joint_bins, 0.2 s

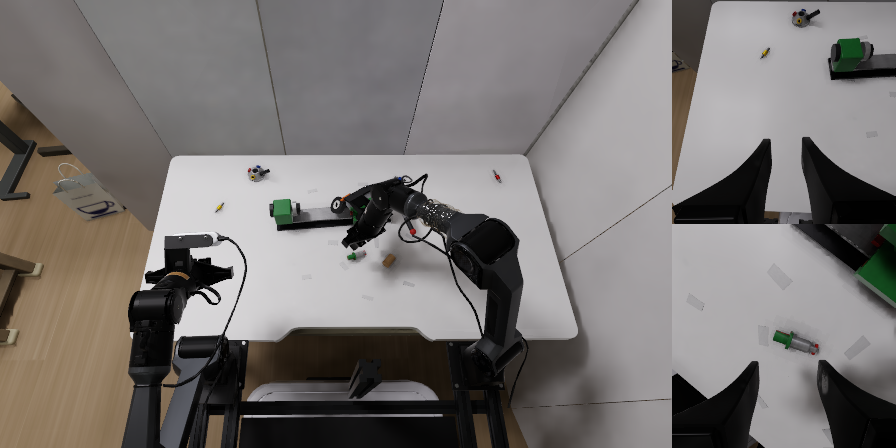R joints 36 116 -79 14 55 -12, 296 -34 92, -9 23 -97, 64 -74 -23, 46. L joints 2 31 -35 0 58 -1, 168 316 259, 64 4 -77, 6 -100 0, 24. Camera -126 32 1012, 46 0 -89, 0 -100 0

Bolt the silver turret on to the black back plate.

131 128 125 123 130 183 122 128 128 128 128 128 128 68
